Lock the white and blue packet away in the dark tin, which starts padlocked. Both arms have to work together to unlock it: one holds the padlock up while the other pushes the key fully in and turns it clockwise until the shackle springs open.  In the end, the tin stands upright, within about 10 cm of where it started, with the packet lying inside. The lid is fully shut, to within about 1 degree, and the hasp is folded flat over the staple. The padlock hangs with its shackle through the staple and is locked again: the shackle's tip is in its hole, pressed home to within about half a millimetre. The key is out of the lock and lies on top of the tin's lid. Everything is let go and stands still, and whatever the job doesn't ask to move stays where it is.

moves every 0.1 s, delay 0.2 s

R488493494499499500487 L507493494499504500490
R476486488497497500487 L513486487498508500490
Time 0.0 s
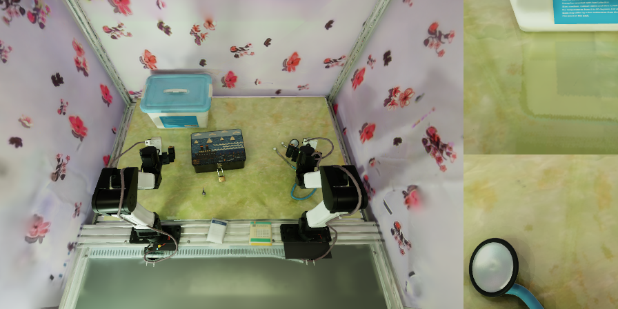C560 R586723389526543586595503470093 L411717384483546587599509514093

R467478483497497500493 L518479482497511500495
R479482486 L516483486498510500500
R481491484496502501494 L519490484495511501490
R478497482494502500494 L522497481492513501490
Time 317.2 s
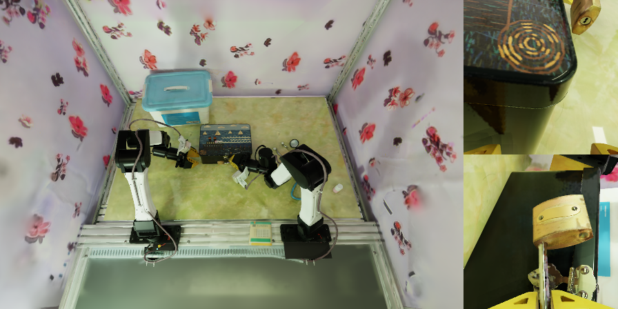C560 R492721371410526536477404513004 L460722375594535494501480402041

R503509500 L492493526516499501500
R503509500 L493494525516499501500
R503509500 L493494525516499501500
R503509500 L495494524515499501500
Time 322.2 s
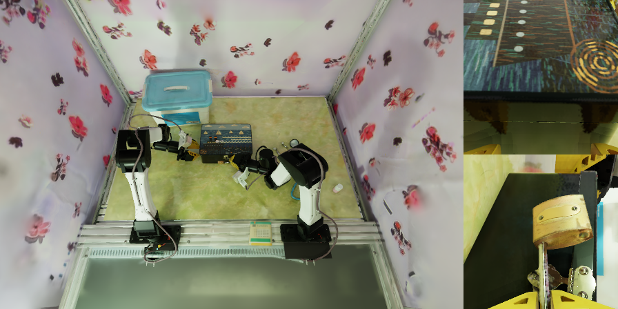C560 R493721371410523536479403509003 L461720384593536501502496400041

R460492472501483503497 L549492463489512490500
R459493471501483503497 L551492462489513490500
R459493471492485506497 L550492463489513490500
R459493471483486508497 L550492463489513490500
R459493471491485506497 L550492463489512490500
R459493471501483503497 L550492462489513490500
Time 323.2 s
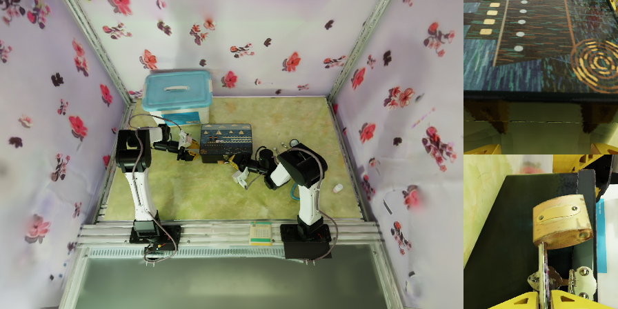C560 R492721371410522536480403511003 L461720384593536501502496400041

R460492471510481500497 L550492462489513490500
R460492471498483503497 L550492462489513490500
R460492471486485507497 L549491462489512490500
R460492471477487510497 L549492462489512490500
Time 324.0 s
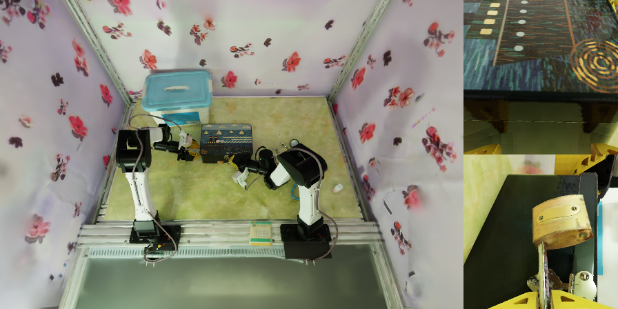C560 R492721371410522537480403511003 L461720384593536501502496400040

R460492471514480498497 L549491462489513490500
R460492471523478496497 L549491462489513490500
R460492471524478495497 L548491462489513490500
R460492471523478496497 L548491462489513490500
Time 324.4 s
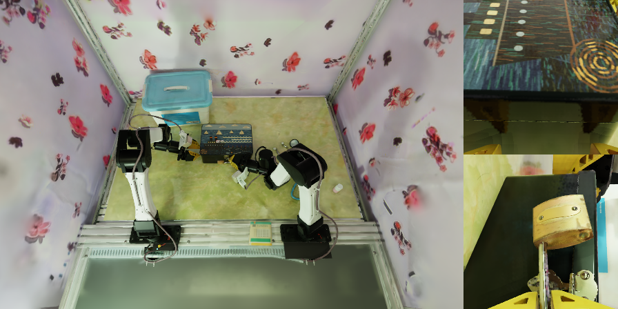C560 R492721371410523537480403511004 L461720384593536501502496400040

R460492471509481500497 L548491463489513490500
R460492471497483504497 L548491463489512490500
R460492471489485506497 L548491463489512490500
R461491471484486508497 L548491463489513490500
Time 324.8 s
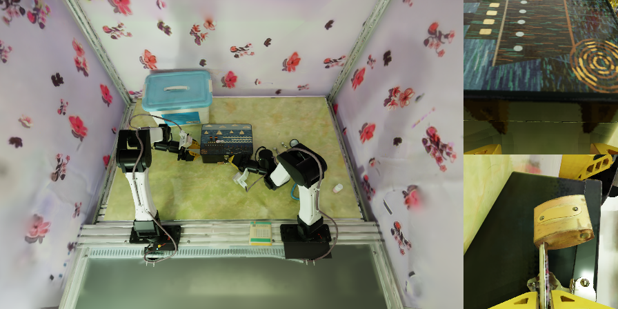C560 R492721371410523537475403498003 L461720384593536500502496400040

R461492471486485507497 L548491463489513490500
R461492471490484506497 L548491463489512490500
R461492471493484505497 L547491463489512490500
R461492471495483504497 L547491463489512490500
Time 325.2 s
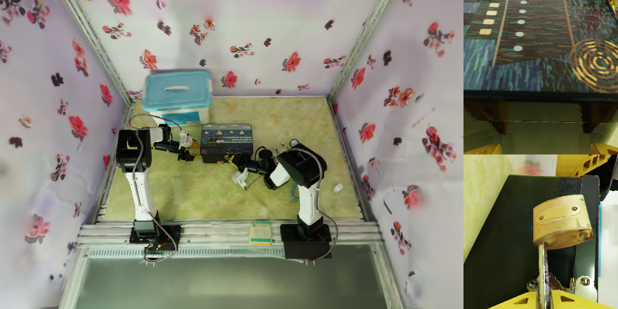C560 R492721371410523537478403506003 L461720384593536500502496400040

R461492471497483504497 L547491463489512490500
R461492471497483504497 L547491463489512490500
R461492471498483503497 L547491463489512490500
R461492471498483503497 L547491463489512490500
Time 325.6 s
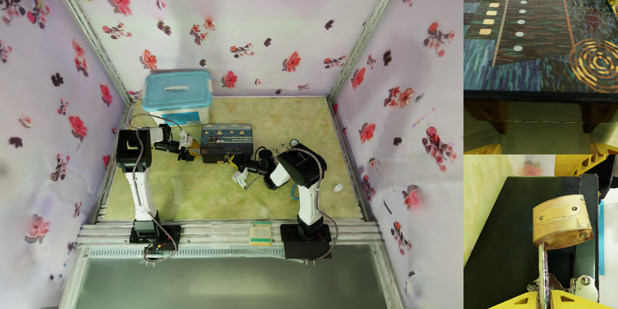C560 R492722371410523537480403510003 L461720384593536500502496400040

R459491471493484505497 L547491463489512490500
R457491470487485507497 L548491463489512490500
R455491470487485507497 L548492463489512490500
R454491470489484506497 L548491463489512490500
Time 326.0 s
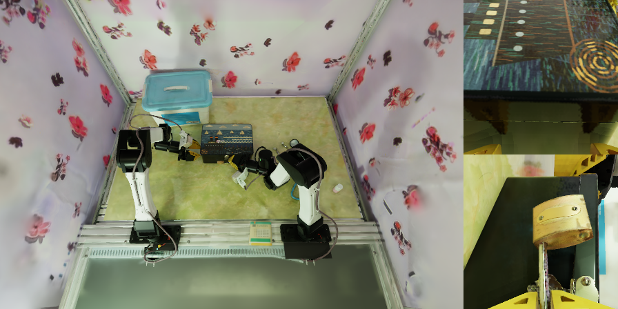C560 R492722371410523537480403511003 L462720384593536500502496400040

R455491470500482503497 L548491463489512490500
R455491470511480499497 L548491463489512490500
R455491470520478497497 L548492462489512490500
R455491470527476495497 L548491462489512490500
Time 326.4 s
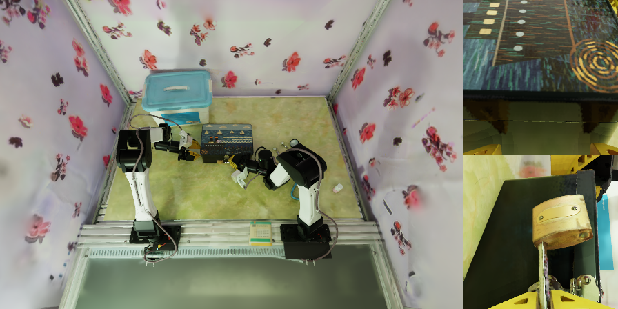C560 R492722371410523537483403518003 L462720384593536500502496400040

R455490470525477495497 L548491462489512490500
R456490470521477497497 L548491462489513490500
R456490470506480501497 L548491462489513490500
R456490470494483505497 L548491462490513490500
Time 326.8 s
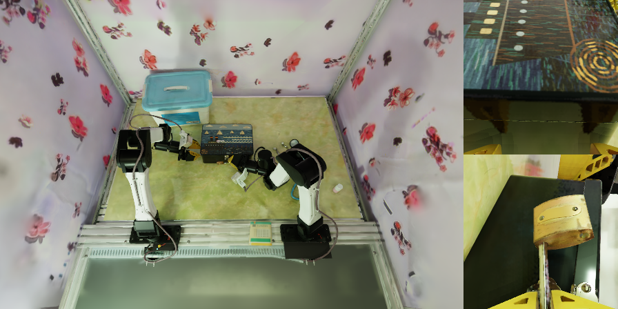C560 R491722371410523538476403503003 L462720384593536500502495400040

R456490470483485509497 L548491462489512490500
R457490470475487511497 L548491462489512490500
R457490470476486511497 L548491462489513490500
R457490470479486510497 L548491462490513490500
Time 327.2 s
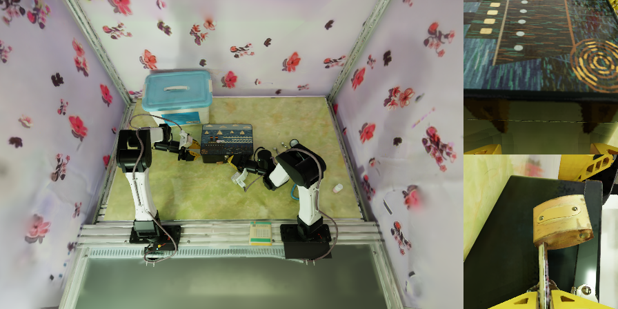C560 R491722371410523538477403504003 L462720384593536500502495400040

R458490470489484506497 L548491462490513490500
R458490470499482503497 L548491462489513490500
R458490470501481503497 L548491462489513491500
R458490470502481503497 L548491462490513490500
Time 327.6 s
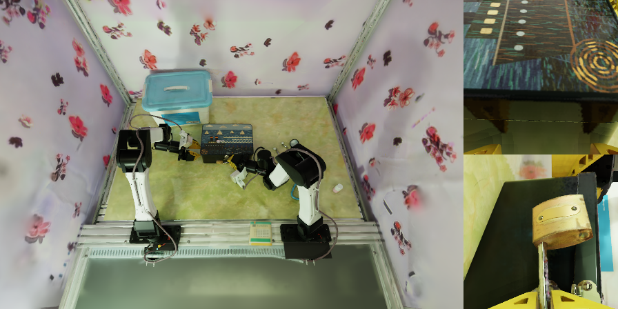C560 R491722371410523538483403518004 L462720384593536500502495400040

R458490470501481503497 L548491462490513490500
R458490470501481503497 L547491462490513490500
R458490470501481503497 L547491462489513490500
R458490470501481503497 L547491462489512490500
R458490470501481503497 L547491462489512491500
R459490470501481503497 L547491462489512490500
R466493475501484502497 L539493468491511492500
R474497480501487502497 L531494473493509493500
R481500485500490501497 L524495479494507495500
R488503490500493500497 L517497484495505496500
R495505493500495500497 L511498488497504497500
R500508497499498499497 L505499493498503498500
R504509499498499499497 L502499495499502499500
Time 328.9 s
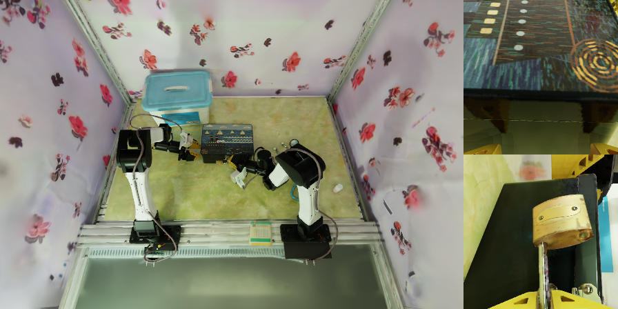C560 R491722371410522537483403518004 L462720384593536500502495400040

R507511501498501498497 L498500498499501500500
R506511500498500498515 L493500492507501501500
R505511499497501498515 L488500487514501502500
R504510499497501498512 L488499478520501502500
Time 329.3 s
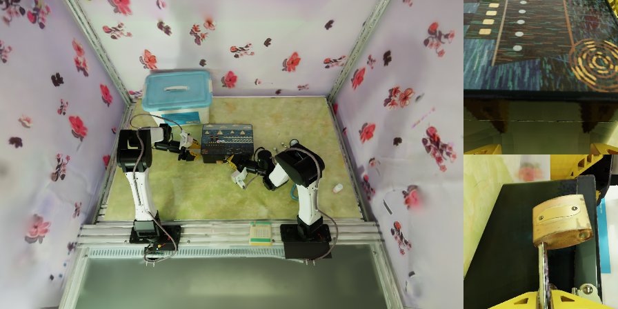C560 R491722371410521537484403517004 L462720384593536500501496400040

R502505500 L488492478528501503500
R504504500 L490485482534501504500
R506504500 L493484484537501505500
R508503500499502499500 L496488483536501505500
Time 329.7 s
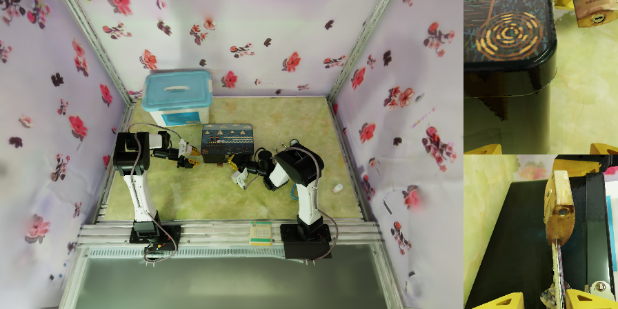C560 R492723371410523537483403518018 L461722374593536501499506400040

R509503500 L497490482536501505500
R509502500 L497491483536501505500
R510502500499502499500 L498490484536501505500
R508502500 L501490486536501505500
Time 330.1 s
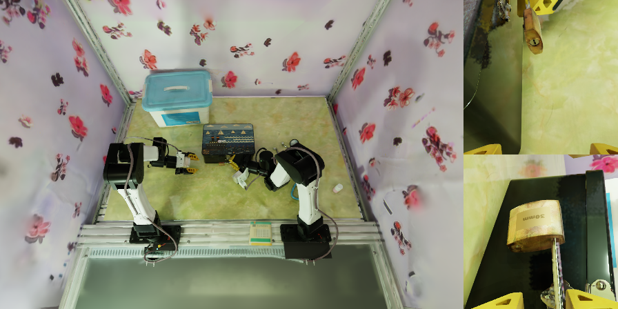C560 R493724371410522537483403518018 L461719365592537509498529404040

R506502500 L503490488536500505500
R504502500 L508491495536500505500
R503502500 L513492501536500505500
R503502500 L518492510535500504500
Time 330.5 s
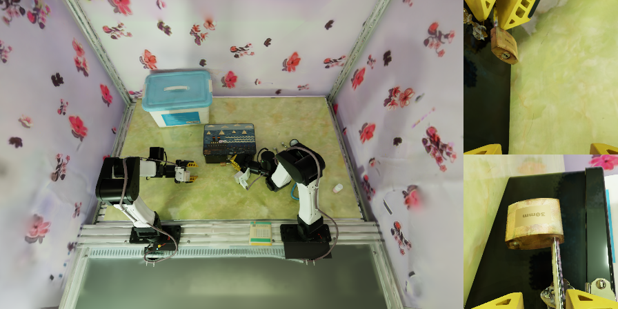C560 R495723371410522538484403518018 L462719354591536519495556417040

R502502500 L520491516535498504500
R502502500 L522489519536498503500
R502501500 L522491519535496503500
R502502500 L521491519534496502500
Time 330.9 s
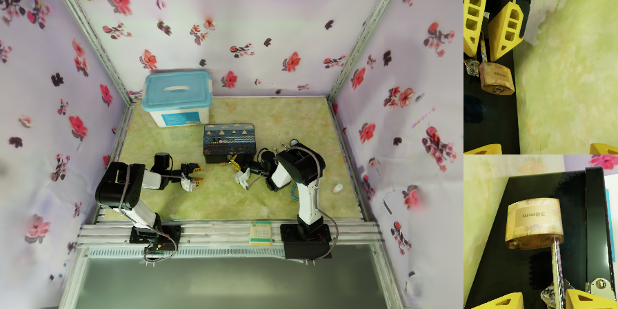C560 R495723371410522538484403518018 L469720351591534525489576436040

R502502500 L521488520535495501500
R502502500 L519486521533495501500
R502502500 L517486519529494500500
R502502500 L510487516522493500500
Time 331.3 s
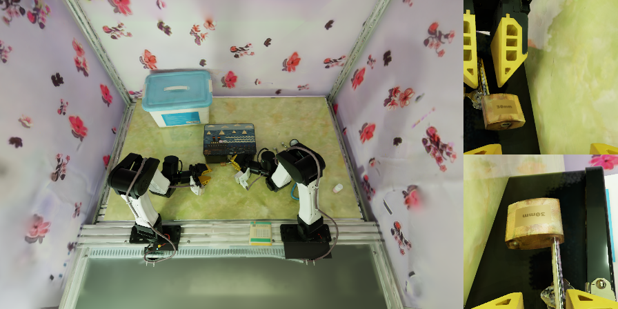C560 R495723371410522538484403518018 L477722351591529530485590458040

R502501500 L508487515518494500500
R502501500 L507488514515494500500
L508488513514495500500
L505488514512495500500
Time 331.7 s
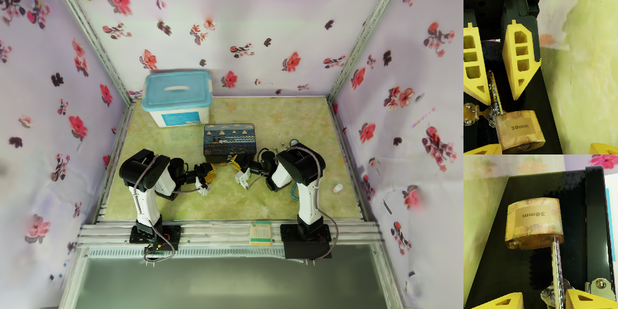C560 R495723371410522538484403518018 L483722352590525534484594471040

L504488514512495499500
L505488514511495499500
L505488512511496499500
L505488512510496499500
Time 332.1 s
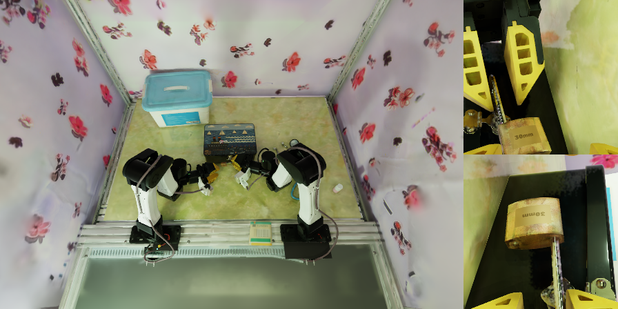C560 R495724371410522539484403518018 L485722353590525536484595475040

L504488512510496499500
L503488512510496499500
L502488511510496499500
L501488511509496499500
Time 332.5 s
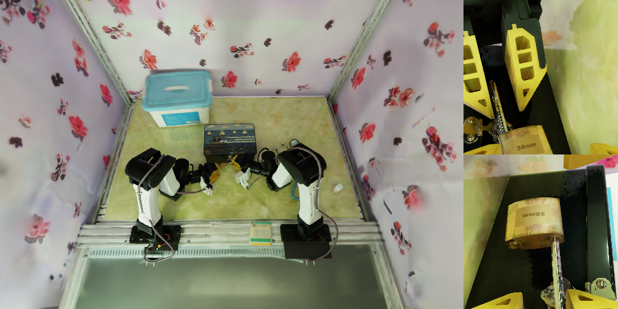C560 R495724371411523538483403519018 L487722354590524537484596476040

L500488510509497499500
L500488510509497499500
L499489509509497499500
L499489509509497499500
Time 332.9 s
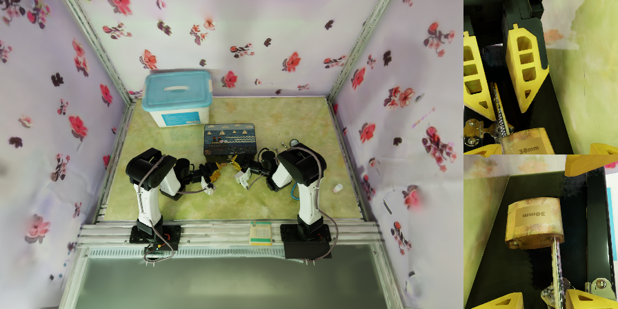C560 R495724371411523538483403518018 L488722354590524537484596477040

L499489509509497499500
L499489509509497499500
L499489509508497499500
L499489509508497498500
L499489508508497498500
L499489508507497498500
L499489507507497499500
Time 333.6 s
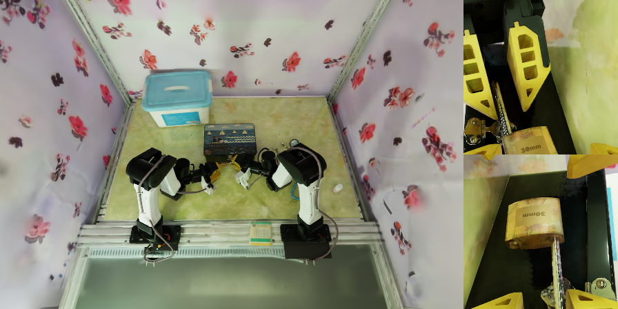C560 R495724371411523538483403518018 L488722355589524538483596478040

L499490507507498499500
L500490507507498499500
L500489506506498499500
L499490506506498499500
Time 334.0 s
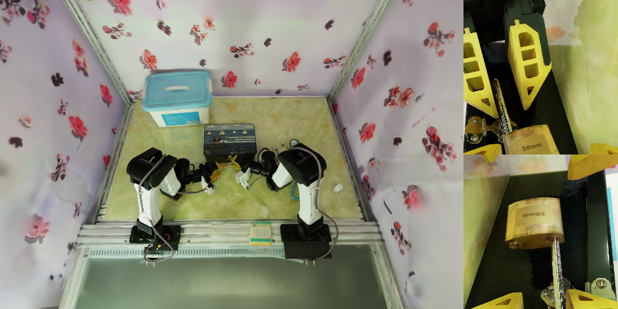C560 R495724371411523538483403518018 L488722355589524538484596479040

L499490506506498499500
L499490506506498499500
L499490506506498499500
L499490506506498498500
L500490506506498498500
L500491505505498499500
L500493504504498499500
L500494503503499499500
L500494502503499499500
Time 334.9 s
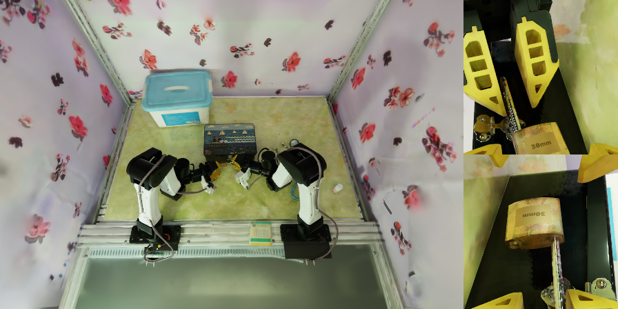C560 R495724371411523538483403518018 L488721355589522539484597481040

L500494502503499499500
L500494502503499499500
R503500499 L504493503503499499500
R506500499 L506493503503499499500
R509500499501499500500 L509493504504499499500
R509501499 L507493504504498499500
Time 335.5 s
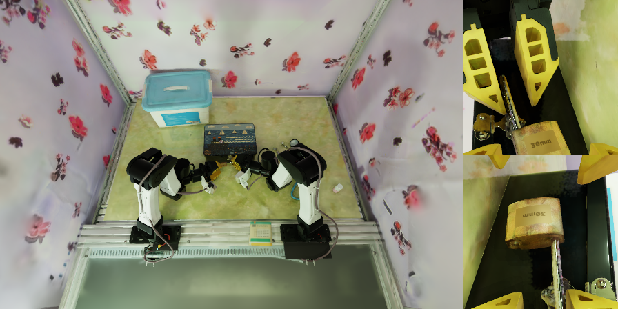C560 R495724371411523538483403518018 L488721356589522540484597481040

R509501499 L506494505503498499500
R508501498 L505495505502498499500
R509501498500498501500 L506495505502498499500
R508501498 L505496504502498499500
